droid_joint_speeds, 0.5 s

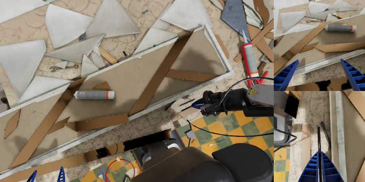R joints -33 -131 81 -136 28 -26 -35, 144 -313 131, 11 47 -87, 99 -9 8, 7. L joints 34 37 72 -130 -75 -82 -54, 243 416 275, 76 -30 -58, -38 -93 -1, 102. Camera 313 -40 795, 9 -5 -100, -49 -87 0

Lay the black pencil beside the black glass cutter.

[0.03, 0.66, 0.32, 0.37, -0.01, 0.39, -0.27, 1.00, 0.00, 0.00, 0.00, 0.00, 0.00, 0.00, 0.00, 0.00]
